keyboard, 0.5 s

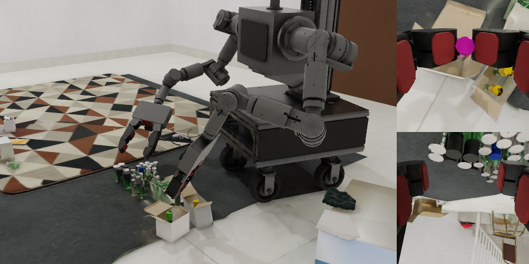R -307 812 1952, -33 57 -75, 94 10 -33, 106. L -90 787 1491, -41 87 28, 47 -6 88, 2. Camera 947, 0 34 94, 100 0 0

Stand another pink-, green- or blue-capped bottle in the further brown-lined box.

L> d3 r1 s4 x2
